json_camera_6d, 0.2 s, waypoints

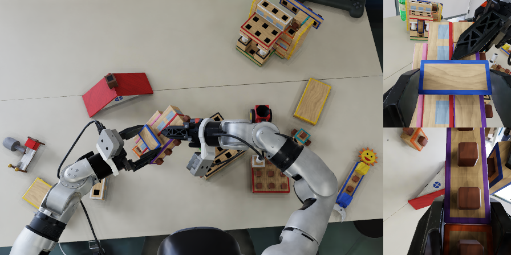R -48 12 815, -85 -1 53, -52 -10 -85, 31. L -94 26 797, 83 -46 32, 56 71 -42, 63. Camera 950, 0 -31 -95
{"right": {"position": [-0.048, 0.012, 0.815], "rotation": [-0.061, 0.995, -0.079, -0.525, -0.099, -0.846], "gripper": 0.031}, "left": {"position": [-0.094, 0.026, 0.797], "rotation": [0.033, -0.528, -0.849, 0.562, 0.712, -0.421], "gripper": 0.063}}

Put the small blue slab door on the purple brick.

{"right": {"position": [-0.051, 0.014, 0.811], "rotation": [-0.055, 0.995, -0.079, -0.519, -0.096, -0.850], "gripper": 0.018}, "left": {"position": [-0.092, 0.029, 0.805], "rotation": [0.040, -0.548, -0.836, 0.563, 0.703, -0.435], "gripper": 0.049}}
